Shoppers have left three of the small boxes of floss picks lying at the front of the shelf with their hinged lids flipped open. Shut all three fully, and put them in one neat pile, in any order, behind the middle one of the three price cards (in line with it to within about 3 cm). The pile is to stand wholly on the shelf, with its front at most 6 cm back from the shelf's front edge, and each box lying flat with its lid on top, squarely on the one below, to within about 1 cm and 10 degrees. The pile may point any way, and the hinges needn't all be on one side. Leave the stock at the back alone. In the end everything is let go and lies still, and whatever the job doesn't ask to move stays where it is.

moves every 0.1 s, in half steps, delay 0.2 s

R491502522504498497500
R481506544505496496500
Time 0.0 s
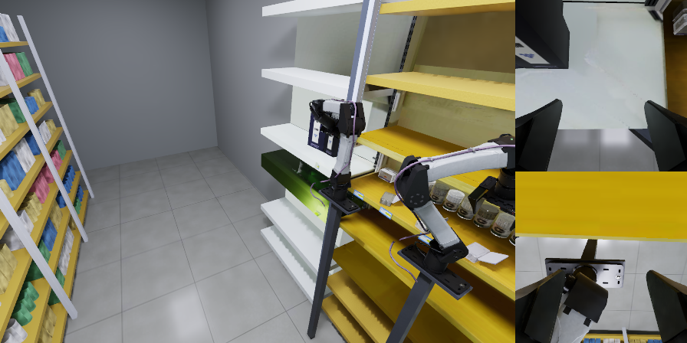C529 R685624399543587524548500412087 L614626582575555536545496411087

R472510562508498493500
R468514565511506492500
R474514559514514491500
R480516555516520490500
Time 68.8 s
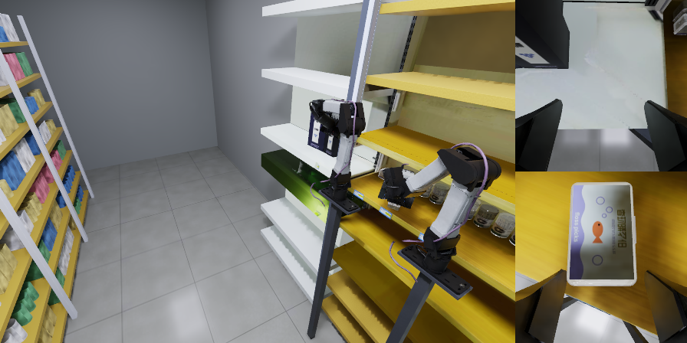C529 R662667484555547569578501437083 L614626582575555536545496411087

R496494473494502499500
R492494473
R493494474
R493494474
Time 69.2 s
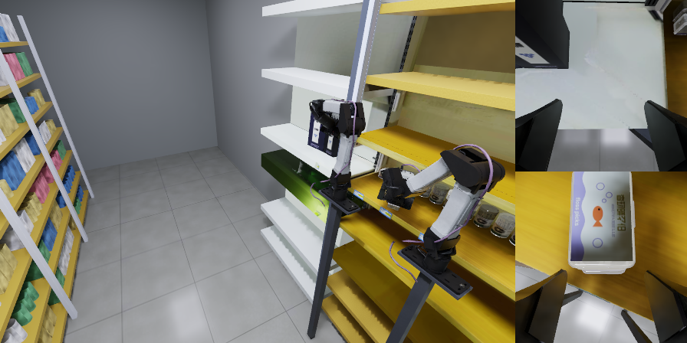C529 R661666482555548568577501437083 L614626582575555536545496411087

R498494474
R500494478
R505492482
R507492486
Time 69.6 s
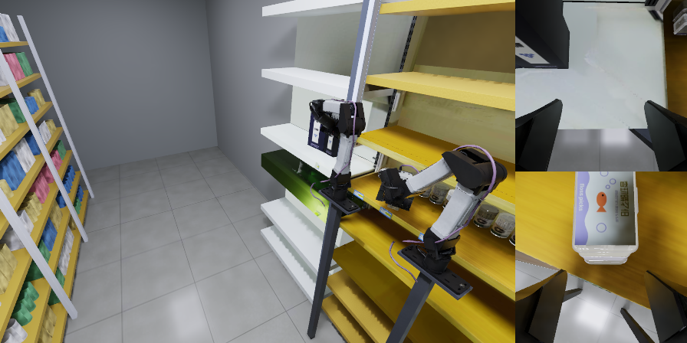C529 R658667480555548568578500437083 L614626582575555536545496411087

R507492488
R506492489
R506492489
R505492491
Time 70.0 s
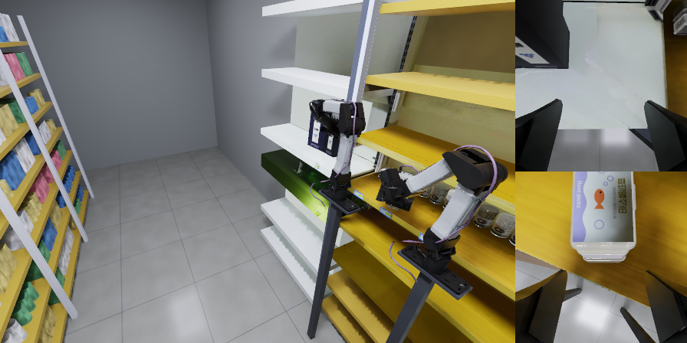C529 R659666479555548568577500437083 L614626582575555536545496411087

R504496493
R503500495
hold
hold
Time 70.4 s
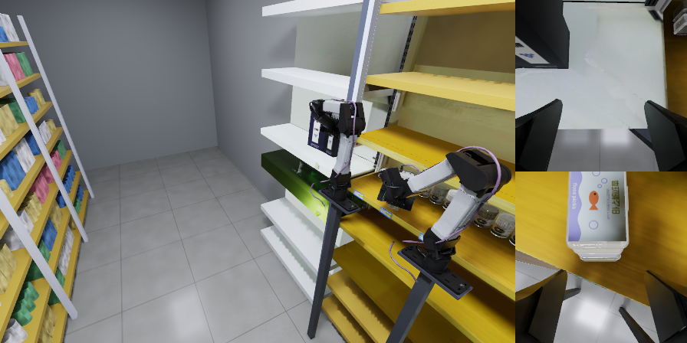C529 R659665478556549567577499436083 L614626582575555536545496411087

hold
hold
hold
hold
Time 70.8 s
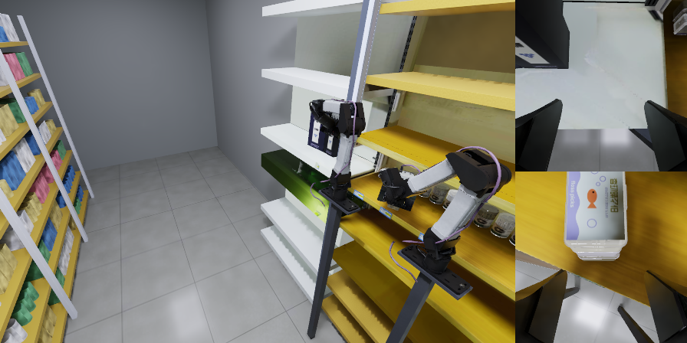C529 R659666478556549567577499436083 L614626582575555536545496411087

hold
hold
hold
hold
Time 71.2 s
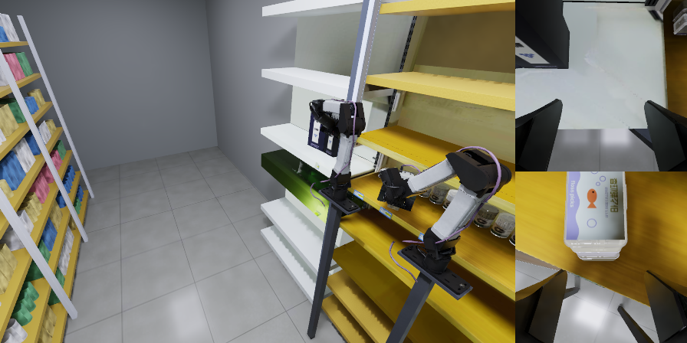C529 R659666478556549567577499436083 L614626582575555536545496411087

hold
hold
hold
hold
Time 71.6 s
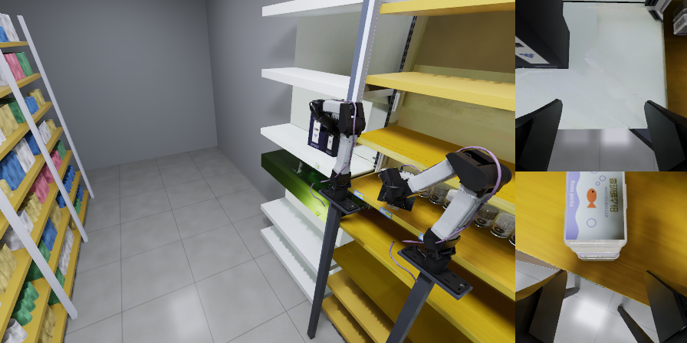C529 R659666478556549567577499436083 L614626582575555536545496411087

done
